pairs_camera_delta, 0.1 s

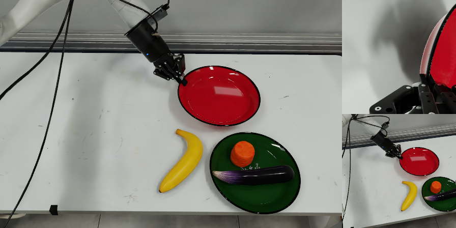R 38 -102 828, 63 68 38, 66 -21 -72, 6. Camera 657, 0 -62 -78

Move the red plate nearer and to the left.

position x=+2 y=-10 z=-12 rotation rx=+0.2 ry=+0.4 rz=-0.4 grip=-6
